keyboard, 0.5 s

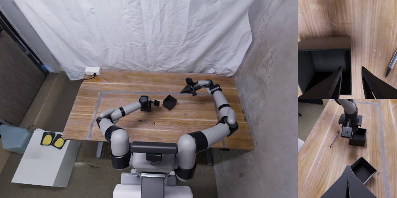R 226 932 641, -84 53 -10, -12 0 99, 0. L -38 1135 623, 1 100 1, -7 1 -100, 31. Camera 1196, -1 85 53, 100 1 0

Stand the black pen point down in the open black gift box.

L> d7 r11 s49 i1 e7 z7
